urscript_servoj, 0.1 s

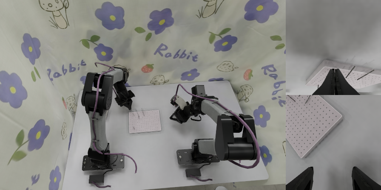R joints -3 74 31 -36 -35 -42, 211 -142 74, 18 56 -81, 71 -64 -29, 46. L joints -14 122 80 -65 19 -38, 289 101 35, -36 -24 -90, 47 -88 5, 0. Camera -149 37 898, 52 -2 -86, -6 -100 -1
servoj([-0.0450, 1.2981, 0.5372, -0.6223, -0.6075, -0.7326]) # right
rq_move(124) # right
servoj([-0.2474, 2.1310, 1.3949, -1.1409, 0.3263, -0.6708]) # left
rq_move(254) # left

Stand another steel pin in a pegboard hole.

rq_move(123) # right
servoj([-0.2867, 1.9434, 1.2975, -1.0394, 0.2753, -0.5550]) # left
rq_move(255) # left
